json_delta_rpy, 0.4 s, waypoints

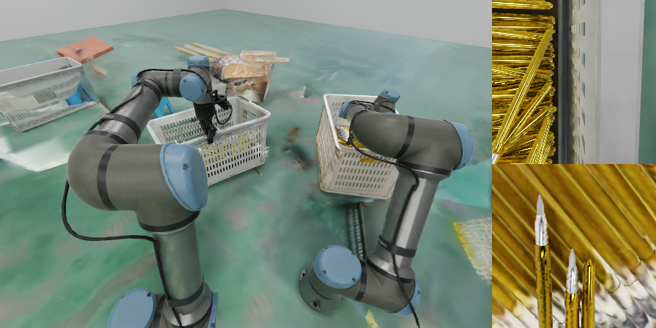R 606 -732 135, 21 12 -97, -48 88 0, 41. L 560 27 298, -8 -2 -100, -95 -30 9, 10. Camera -183 33 840, 71 -16 -68, -21 -98 0

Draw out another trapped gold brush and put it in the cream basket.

{"right": {"position": {"x": 0.7, "y": 0.1, "z": 7.0}, "rotation": {"roll": -0.1, "pitch": -0.1, "yaw": 0.0}, "grip": 0.65}, "left": {"rotation": {"roll": 0.0, "pitch": 0.0, "yaw": 0.1}, "grip": 0.00}}
